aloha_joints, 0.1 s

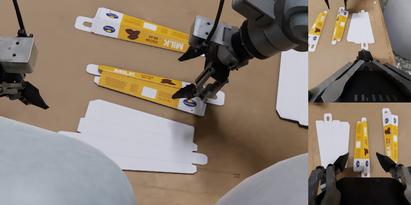R joints 25 69 -99 77 68 -14 -20, 483 35 55, 5 50 -87, 99 -11 0, 79. L joints 14 -22 48 -84 -28 -9 55, 372 253 80, -2 -64 -77, -100 3 0, 0. Camera -50 191 844, 51 -12 -85, 7 -98 18
[0.242, -0.378, 0.840, -1.460, -0.494, -0.164, 0.966, 0.00, 0.434, 1.202, -1.721, 1.340, 1.192, -0.252, -0.356, 0.85]

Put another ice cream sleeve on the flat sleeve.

[0.242, -0.378, 0.840, -1.460, -0.494, -0.164, 0.966, 0.00, 0.396, 1.216, -1.725, 1.311, 1.179, -0.224, -0.338, 0.86]
